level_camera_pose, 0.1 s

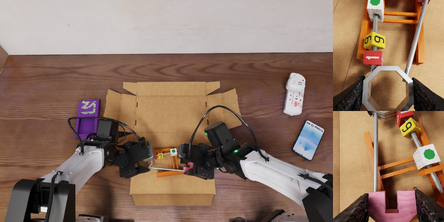R 63 764 225, -63 77 8, 11 -1 99, 49. L -82 773 238, 63 77 11, 19 -2 -98, 52. Camera 818, -1 87 50, 100 1 0
R516691306437577508511499599049 L480693309563577511519498402052

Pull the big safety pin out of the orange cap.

R516691306437577506511501599007 L479693309563577511521496402011
